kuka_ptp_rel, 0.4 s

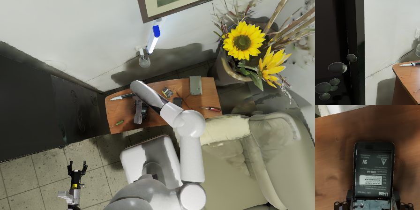R joints 86 17 -118 -52 16 -36 68, 458 -117 16, -24 10 -97, 40 92 -1, 61. L joints 68 16 -32 -126 -31 -8 -30, 251 324 127, 92 -26 -28, -27 -96 2, 69. Camera 336 -197 1308, 8 -1 -100, -31 -95 -1

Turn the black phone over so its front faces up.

R: PTP_REL {A1 1.16, A2 0.65, A3 0.24, A4 -1.17, A5 0.77, A6 0.29, A7 0.90}
R: GRIP(46.1)
L: PTP_REL {A1 -0.09, A2 0.43, A3 0.35, A4 -0.51, A5 -0.88, A6 1.28, A7 -0.40}
